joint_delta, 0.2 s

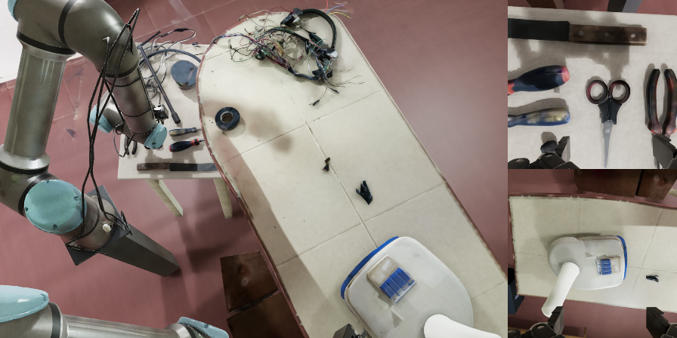R joints 44 -128 111 -95 -70 -42, 372 -333 434, 49 -2 -87, 0 100 -2, 87. L joints 117 -38 134 -186 -90 -35, 291 566 -217, 0 0 -100, -89 46 0, 87. Camera 250 -163 1149, 18 27 -95, 83 -55 0

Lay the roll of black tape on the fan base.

R500500500500500500501 L470347500653500619501
